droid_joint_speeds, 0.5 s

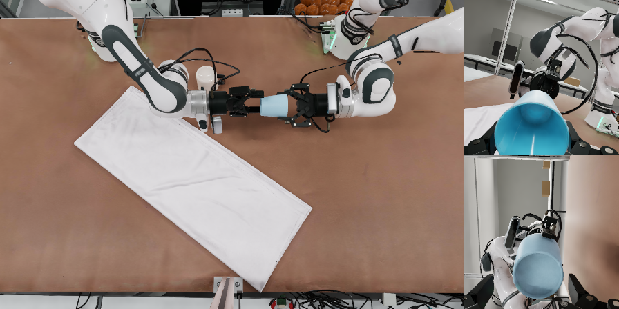R joints 23 30 23 -111 119 124 -64, 419 117 262, -2 100 -2, 3 -2 -100, 89. L joints -116 -58 99 -143 -71 147 135, 427 169 249, 2 -100 -1, -96 -2 27, 75. Camera 860 29 1047, -32 -1 -95, 0 100 -1

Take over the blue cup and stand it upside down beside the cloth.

[0.01, 0.00, 0.00, 0.01, 0.00, 0.02, 0.00, 0.00, 0.00, 0.00, 0.00, 0.00, 0.00, 0.00, 0.00, 0.61]
